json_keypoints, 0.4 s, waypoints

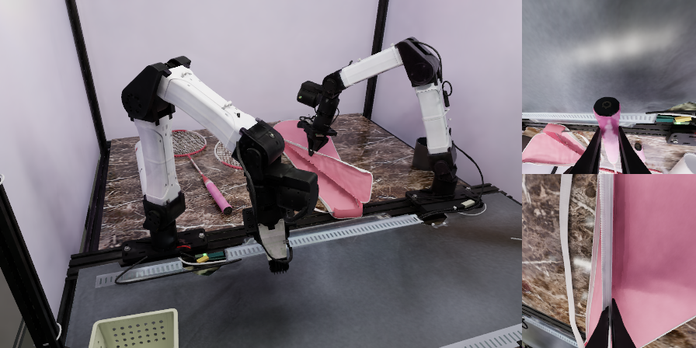R 287 -103 66, 4 25 -97, 17 -96 -24, 1. L -157 173 92, 17 -18 -97, 16 97 -16, 22. Camera -764 375 618, 84 -24 -49, -28 -96 0
{"right": {"points": [282.1, -133.1, 182.0, 285.5, -92.8, 68.5, 289.1, -113.2, 63.4]}, "left": {"points": [-177.5, 195.2, 208.2, -154.0, 193.8, 88.7, -160.9, 152.8, 95.2]}}

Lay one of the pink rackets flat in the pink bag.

{"right": {"points": [282.0, -133.2, 181.9, 285.5, -93.5, 68.3, 288.9, -112.7, 63.5]}, "left": {"points": [-194.8, 167.3, 181.3, -177.2, 148.3, 63.7, -181.5, 129.2, 67.9]}}
